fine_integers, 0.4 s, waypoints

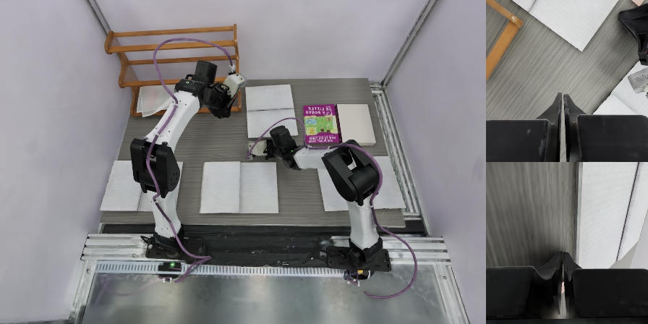R 443 -28 14, 64 41 -66, 70 7 72, 0. L 453 146 184, 42 -49 -76, -75 -66 0, 0. Camera -154 23 949, 47 7 -88, 6 -100 -5
44261,-2772,1356,16214,20731,11314,0,45287,14619,18432,24652,-11194,8998,0

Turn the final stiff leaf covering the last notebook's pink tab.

45447,-3215,-242,16242,20593,11320,0,45287,14622,18416,24659,-11193,8986,0
